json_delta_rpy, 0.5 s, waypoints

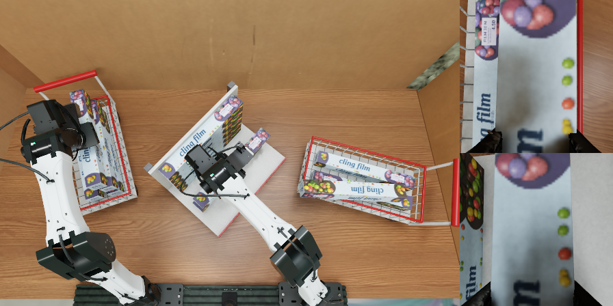R 389 -8 138, 44 -26 -86, -68 -73 -12, 37. L 466 434 219, 45 16 -88, 32 -95 0, 37. Camera 151 2 988, 32 0 -95, -1 -100 0

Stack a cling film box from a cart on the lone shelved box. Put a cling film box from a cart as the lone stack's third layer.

{"right": {"position": {"x": -1.1, "y": 7.0, "z": 2.4}, "rotation": {"roll": 0.6, "pitch": -0.1, "yaw": 1.2}, "grip": 0.00}, "left": {"position": {"x": 0.1, "y": 0.0, "z": -0.3}, "grip": 0.00}}
